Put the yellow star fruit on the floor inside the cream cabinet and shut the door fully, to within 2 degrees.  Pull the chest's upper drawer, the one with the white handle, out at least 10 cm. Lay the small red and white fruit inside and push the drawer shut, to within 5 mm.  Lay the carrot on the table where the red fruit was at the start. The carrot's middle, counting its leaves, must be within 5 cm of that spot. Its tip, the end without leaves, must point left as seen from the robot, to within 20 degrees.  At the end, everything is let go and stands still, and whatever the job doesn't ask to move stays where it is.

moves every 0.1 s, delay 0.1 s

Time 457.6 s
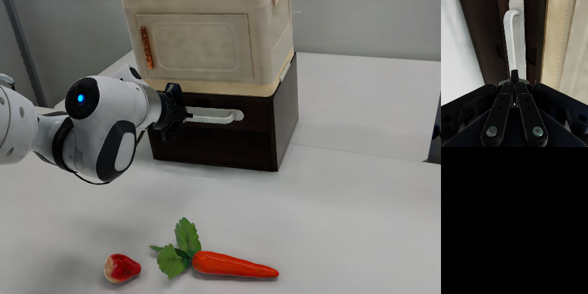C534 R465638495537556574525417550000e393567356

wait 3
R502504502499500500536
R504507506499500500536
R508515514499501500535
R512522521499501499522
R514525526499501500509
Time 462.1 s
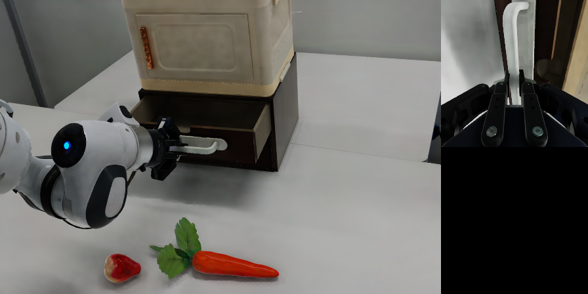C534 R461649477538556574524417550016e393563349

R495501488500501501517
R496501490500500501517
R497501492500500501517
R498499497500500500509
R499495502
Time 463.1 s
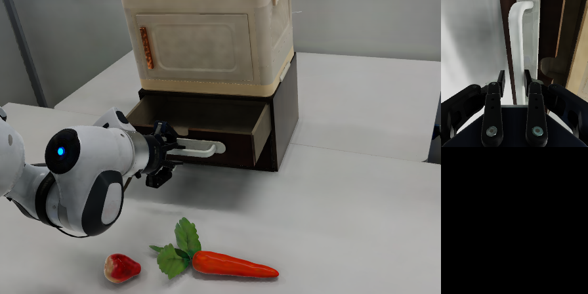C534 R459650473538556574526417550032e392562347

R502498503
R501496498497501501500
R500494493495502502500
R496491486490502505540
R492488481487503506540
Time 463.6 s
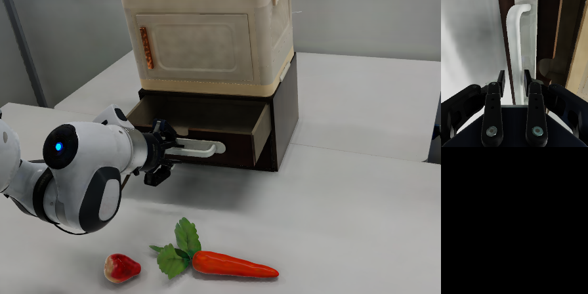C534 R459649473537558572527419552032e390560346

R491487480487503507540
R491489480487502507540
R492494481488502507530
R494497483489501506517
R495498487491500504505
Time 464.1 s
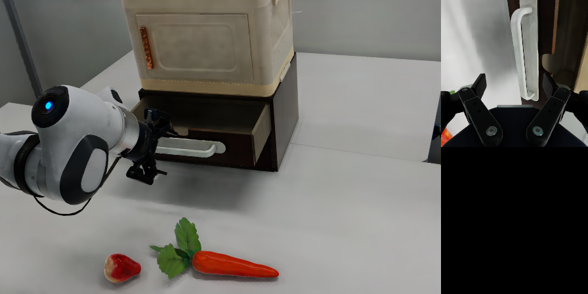C534 R455646466534572561535430563086e383556339

R496498489492499504500
R497498491492499504500
R498497491492499504500
R500496494494499502500
R501496497496499501500
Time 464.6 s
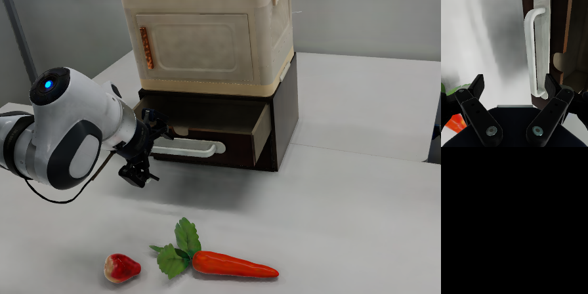C534 R453646462530580553539439569089e379554337

R502497499
R502498500
R503498500
R503497500
R503497500
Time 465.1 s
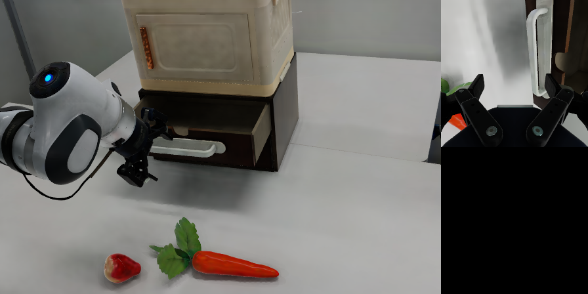C534 R453646461529581551540441571089e378554336

R502498501
hold
hold
hold
hold
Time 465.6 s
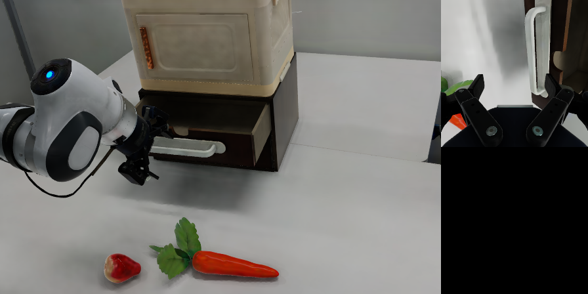C534 R453645462529581551539442571089e378554336

hold
R498504498499499500500e499500500
R493511490494497500500e495499499
R485520477488493500500e488497497
R477527463482490499500e480495494
R470529448478487499500e472493488
R463527436476485500500e466491480
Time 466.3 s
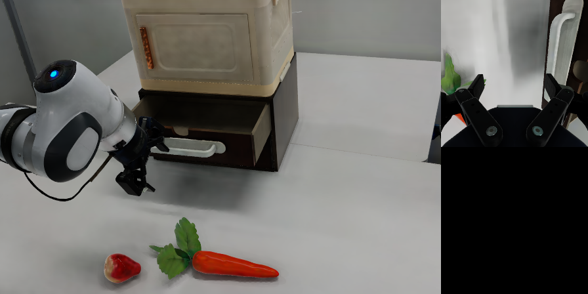C534 R449652456524588542533452581089e377553336

R459522427476484501500e464490472
R455516425478484503500e467490465
R454511427481484506500e472492461
R455509434484485507500e479493460
R462507445488487507500e486495464
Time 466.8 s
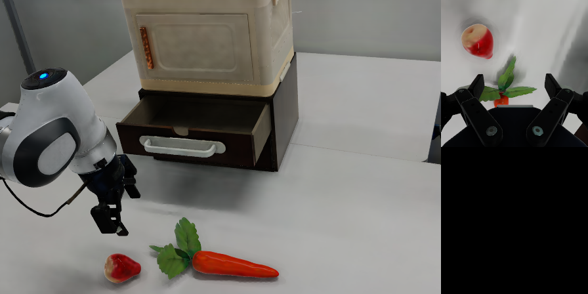C534 R435661432513598516516482597089e368551329

R471506461493490506500e491497472
R483504476497494503500e495498481
R491503486499497501500
R495502492
R496502494
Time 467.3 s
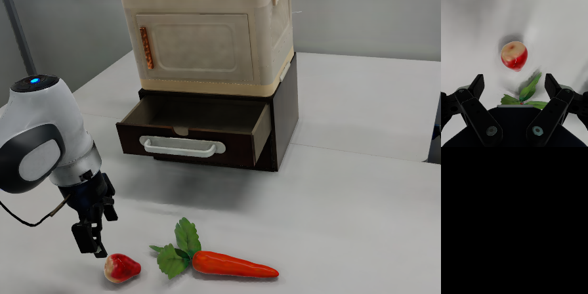C534 R427662421506599508507491599089e365550322

R497501495
R498501495
R499500496
R499500497
hold
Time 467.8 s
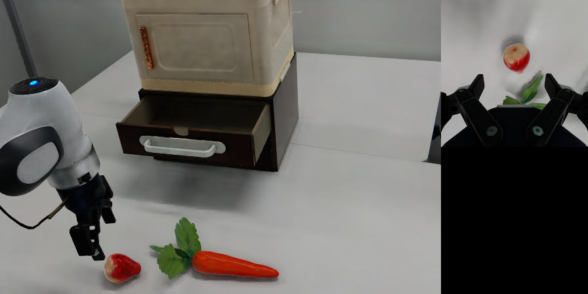C534 R426662420505600508507491599089e365550321

hold
R502500501
R503501502
R503501502
R503501501
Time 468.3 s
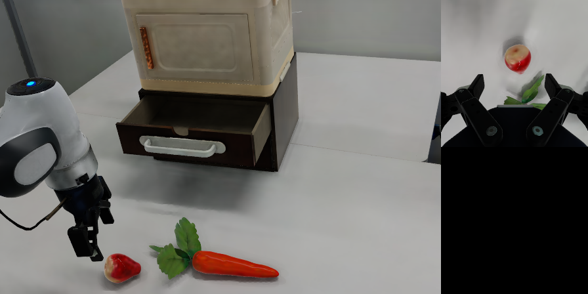C534 R425662420505599509506491599089e365550320

R502501501
R501501501
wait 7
R501510503
R501519504500499500500
R502533506500498501500
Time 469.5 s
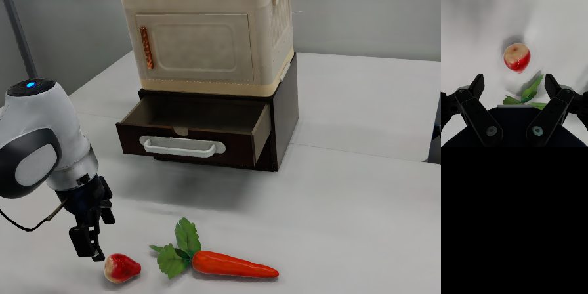C534 R426663420506599509506491599089e365550321

R502540507
R502541507499497501500
R501532506499497501500
R501526505
R501520504
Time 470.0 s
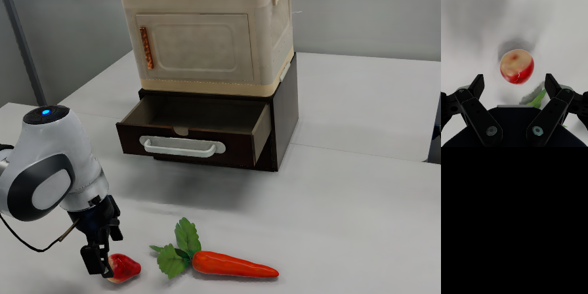C534 R427676422505600508505491600089e370551329

R501517504
R501515503
R501512502
R501511502
R500507501
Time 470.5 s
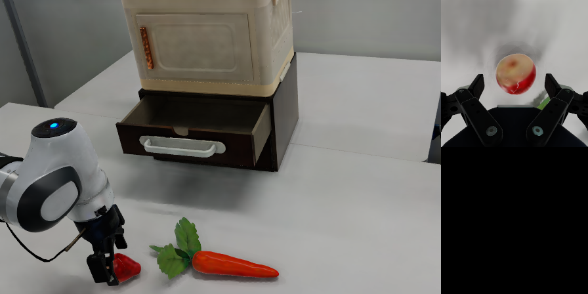C534 R427683423505600508505492600089e372552333

R500507501
R500507501
R500508501
R500506501
R500504500
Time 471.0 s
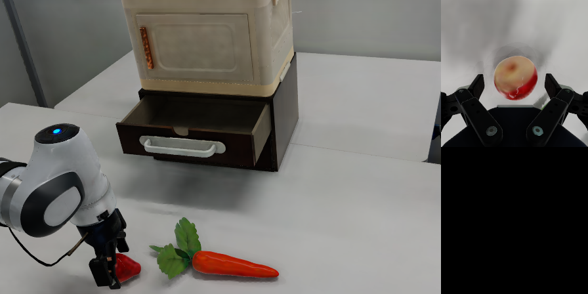C534 R427685423505600508505492600089e374553335

hold
hold
R500499500501499500460
R500499500500499500460
R500500500500499500460
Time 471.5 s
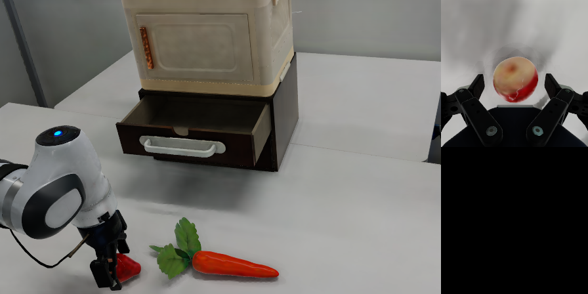C534 R427686423505600508504491600080e374553336

R499500500500499500460
R499500500500499500460
R499500499500500501460
R499500499500500501460
R499500499500500501460
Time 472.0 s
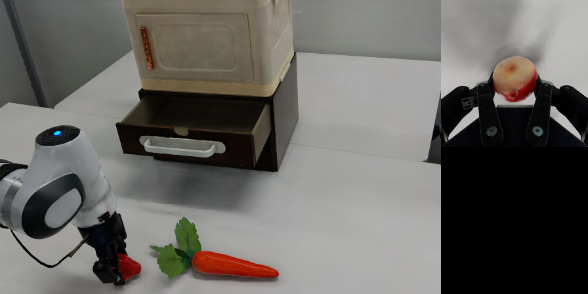C534 R427686423506599509503491600054e374553336

hold
hold
hold
hold
hold
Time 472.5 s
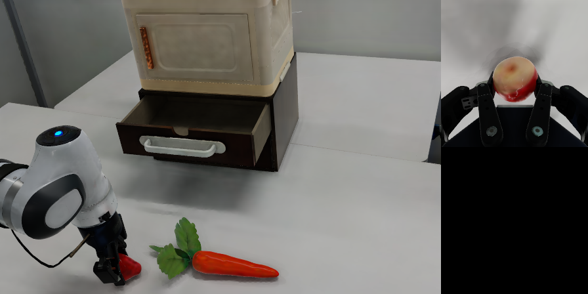C534 R427686423505599509503491600054e374553335

hold
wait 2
R499490499
R499480499
R501464503501504501490
R504450508502508501490
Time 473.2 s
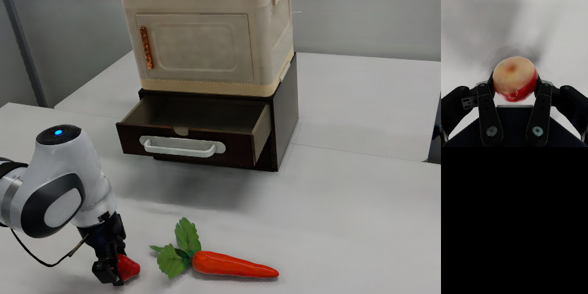C534 R427685423504600508503492600054e373553335

R508448515504515501490
R511453519505521502490
R512460522506526503490
R514465524506528504490
R515467525505529505490
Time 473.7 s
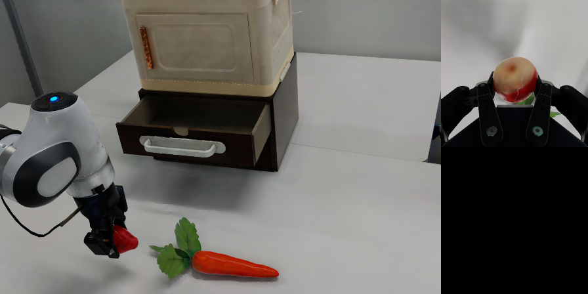C534 R429670428503599513523486596054e370551329

R516467525505529505490
R517468526505529505490
R518470526505529504490
R519471526505529504490
R519471527505530505490
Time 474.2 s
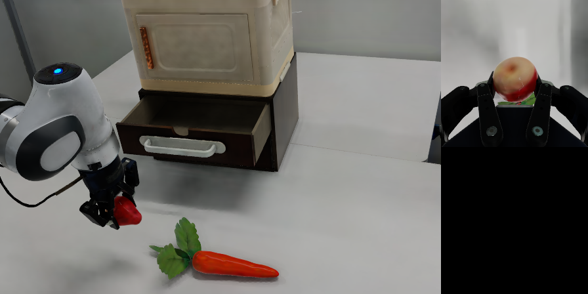C534 R432658436503598520554482582054e370551329

R519471528506530505490
R519471529506530505490
R519471529505530505490
R519471529505530505490
R519471529505530505490
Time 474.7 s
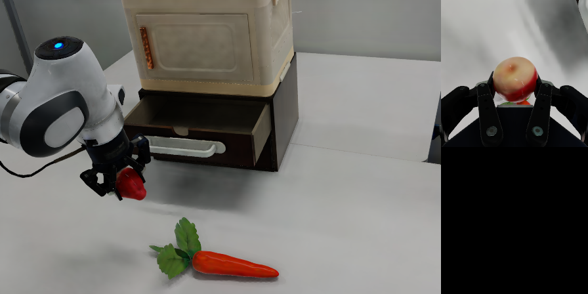C534 R437648445505596527580480556054e371551331

R518472530505529505490
R518472529505529505490
R518473529505529505490
R519472528505529505490
R520472528505529504490
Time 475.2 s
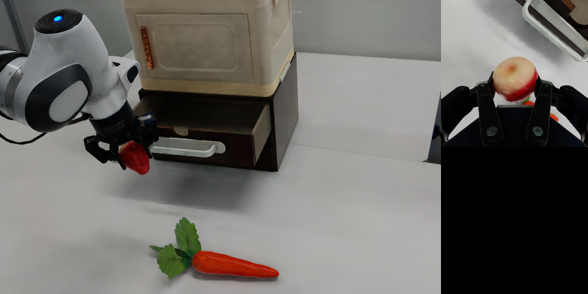C534 R441637453508594533596484523054e373552333

R521473530504528504490
R522474532503527503490
R525482539502521502490
R528489545501515501490
R528496545499510500490
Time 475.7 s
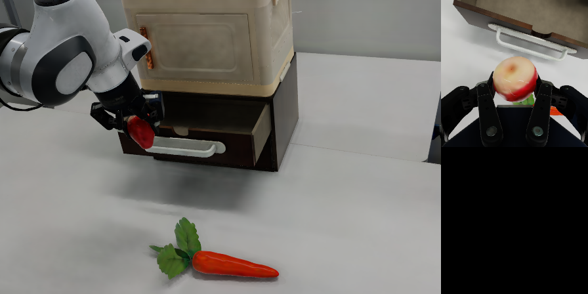C534 R446628463512592536599489493054e375554338

R530501548498506499490
R531502550498504498490
R533502552498504498490
R528501543499503498490
R529501543499503498490
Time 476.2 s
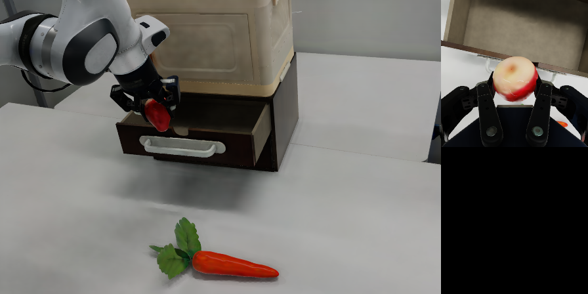C534 R453628478513592536599491489054e383561351

R529502544499503498490
R531502548498503498490
R527502539498504498490
R526514535499504498490
R525526531499504498490
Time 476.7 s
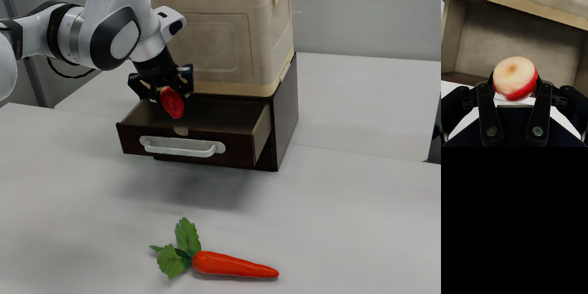C534 R459629491513593536599491489054e390571364

R522525524499504498490
R519531518499504498490
R516531513499504498490
R514529510500504497490
R513523508500503497490
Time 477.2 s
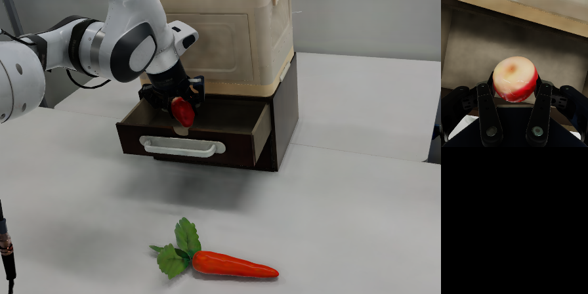C534 R463641498512593534599491489054e394579371

R512519507501503497490
R512516506501503497490
R511514505501503497490
R510513503500503497490
R510512503500503497490
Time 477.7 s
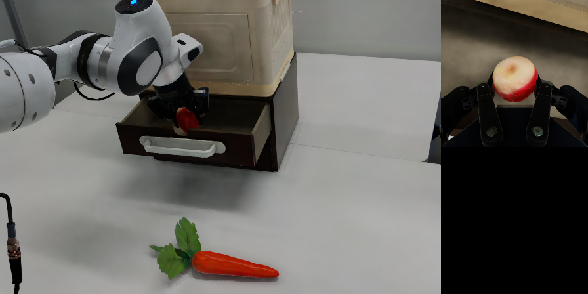C534 R464648500512593535599491489054e395582373

R510510502500503497490
R510509502500503497490
R510510502500503497490
R510509502501503497490
R510507502501503497490
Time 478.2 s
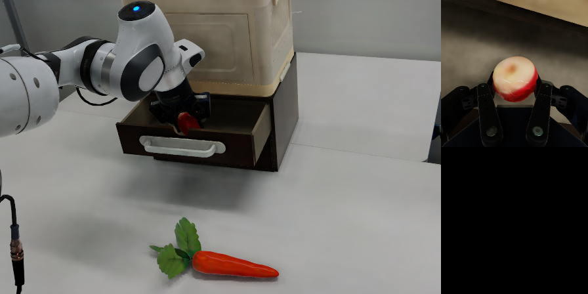C534 R464651500512593534599491489054e395583374

R509505501500503497490
R508503500500503497524
R508502500500503497524
R508502500500503497524
R507502500500503498519
